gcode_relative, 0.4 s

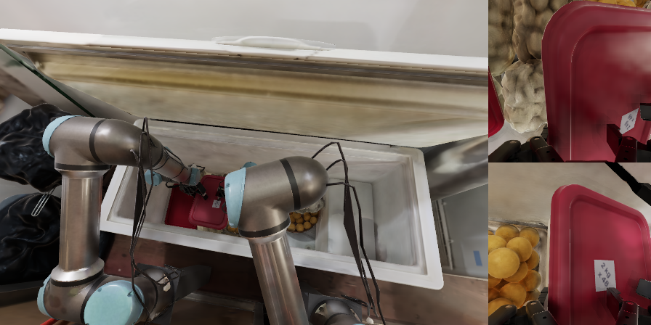R 391 154 365, -27 42 -86, 10 91 41, 70. L 390 283 351, -47 -54 -70, -1 -79 61, 69. Camera 182 -47 1456, 36 12 -92, 15 -99 -7

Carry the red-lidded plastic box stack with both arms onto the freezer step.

T1 G91 G1 X3.7 Y-22.2 Z9.6 A-0.6 B-0.3 C0.4 S30.6
T2 G91 G1 X2.7 Y-22.2 Z8.5 A-0.3 B-0.4 C0.2 S29.4
